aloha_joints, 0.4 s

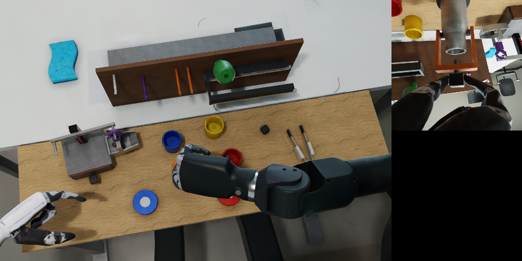R joints -67 -35 64 -31 -64 -3 32, 392 48 194, 72 23 -66, -18 97 13, 19, tips 6 97 172, 8 136 185, -6 95 121, -25 98 124, -43 98 120. L joints -5 55 14 -11 -25 5 -56, 306 284 166, -35 -87 -34, 93 -37 1, 62, tips 4 104 165, 4 186 166, 14 112 108, 34 115 106, 51 120 104. Camera 182 60 1021, 31 -4 -95, -13 -99 0
[-0.081, 0.962, 0.238, -0.194, -0.445, 0.087, -0.973, 0.66, 0.004, 0.104, 0.165, 0.004, 0.186, 0.166, 0.014, 0.112, 0.108, 0.034, 0.115, 0.106, 0.051, 0.120, 0.104, -1.174, -0.604, 1.120, -0.535, -1.109, -0.061, 0.557, 0.21, 0.006, 0.097, 0.172, 0.008, 0.136, 0.185, -0.006, 0.095, 0.121, -0.025, 0.098, 0.124, -0.043, 0.098, 0.120]

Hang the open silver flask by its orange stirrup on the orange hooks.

[-0.080, 0.966, 0.243, -0.196, -0.439, 0.092, -0.966, 0.70, 0.004, 0.104, 0.165, 0.004, 0.186, 0.166, 0.014, 0.112, 0.108, 0.034, 0.115, 0.106, 0.051, 0.120, 0.104, -1.253, -0.595, 1.103, -0.410, -1.086, -0.074, 0.594, 0.00, 0.007, 0.097, 0.172, 0.008, 0.136, 0.185, -0.006, 0.095, 0.121, -0.025, 0.098, 0.124, -0.043, 0.098, 0.120]
